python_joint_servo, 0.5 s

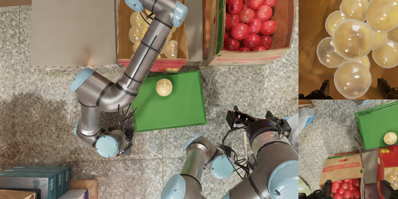R joints 59 -114 48 -49 -77 -28, 261 -226 514, 46 -1 -89, 0 100 -1, 88. L joints 67 -55 39 -79 -83 -51, 748 155 164, 13 7 -99, -48 88 0, 87. Camera 212 4 1205, 5 10 -99, 16 -98 -9
right.servo_j([1.027, -1.987, 0.844, -0.849, -1.343, -0.492])
right.gripper.move(0.088)
left.servo_j([1.168, -0.967, 0.688, -1.385, -1.454, -0.894])
left.gripper.move(0.087)

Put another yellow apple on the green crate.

left.servo_j([1.176, -0.986, 0.810, -1.494, -1.455, -0.887])
left.gripper.move(0.088)
